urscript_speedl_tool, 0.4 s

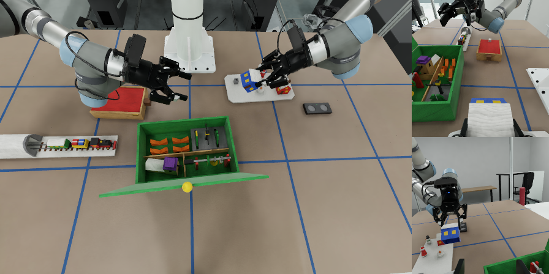R -33 441 366, 95 30 -9, -12 9 -99, 73. L 210 504 472, -79 61 -5, -7 -1 100, 57. Camera 707, 4 91 42, 100 -5 0

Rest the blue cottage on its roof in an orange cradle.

speedl(in_tool([0.015, -0.023, 0.051, 0.08, 0.19, -0.08]), a=5) # right
rq_move(41) # right
speedl(in_tool([0.034, -0.023, 0.007, 0.00, 0.24, 0.00]), a=5) # left
rq_move(205) # left
